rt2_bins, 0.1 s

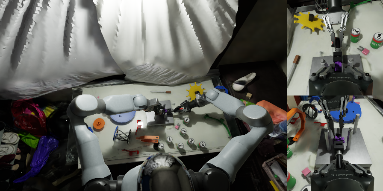R 476 -218 65, 0 76 -65, 100 -1 -1, 17. L 473 -138 92, 10 -63 -77, -99 0 -13, 19. Camera 14 46 1230, 46 -3 -89, -8 -100 0

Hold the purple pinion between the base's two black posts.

0 128 129 128 128 128 128 255 128 128 128 128 128 128 255
